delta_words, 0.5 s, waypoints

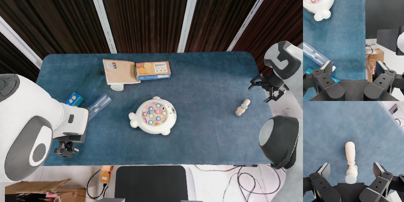R 541 763 380, -20 96 -18, 66 0 -75, 85. L -256 553 122, -1 100 -2, -4 -2 -100, 85. Camera 868, -1 91 42, 100 1 0

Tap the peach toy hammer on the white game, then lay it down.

R left 11 down 59 near 3 ccw 4 close 26
